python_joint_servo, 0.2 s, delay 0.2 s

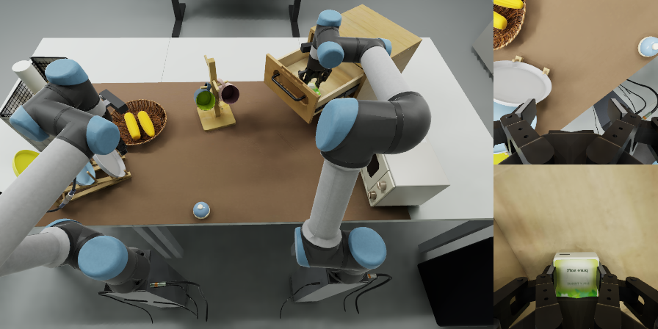R joints -186 -67 79 -101 -90 -17, 658 -322 235, -1 0 -100, 19 -98 0, 42. L joints -204 -117 116 -89 -90 17, 328 384 309, 0 0 -100, -66 -75 0, 85. Camera -193 -9 1022, 52 -3 -85, -4 -100 1
right.servo_j([-3.247, -1.172, 1.373, -1.765, -1.569, -0.296])
right.gripper.move(0.042)
left.servo_j([-3.569, -2.038, 2.023, -1.551, -1.569, 0.291])
left.gripper.move(0.085)

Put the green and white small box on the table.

right.servo_j([-3.249, -1.181, 1.294, -1.680, -1.569, -0.299])
right.gripper.move(0.002)
